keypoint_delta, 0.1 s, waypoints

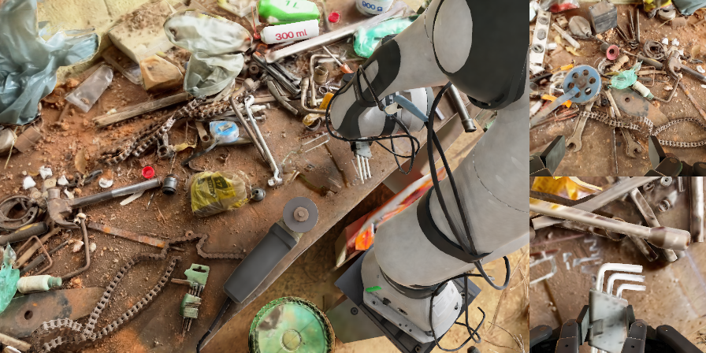R 248 927 511, 1 100 -2, 99 -1 12, 42. L -462 573 -54, -31 89 34, 70 -2 71, 89. Camera 970, 0 91 41, 100 0 0

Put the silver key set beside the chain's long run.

R464435477538500508457502498 L500500500503500503497500497
